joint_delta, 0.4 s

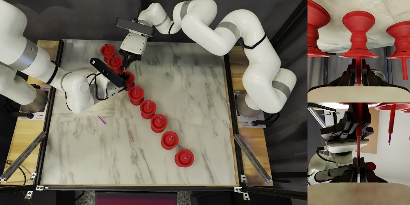R joints -36 58 -110 79 105 -129, 114 77 177, -95 32 0, -32 -95 0, 4. L joints -5 2 -30 108 49 -151, 102 82 96, 67 -58 -47, 65 76 0, 11. Camera -341 -27 947, 35 -3 -94, 1 -100 3

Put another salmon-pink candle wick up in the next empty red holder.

R500505497499500497497 L500500500500500500498
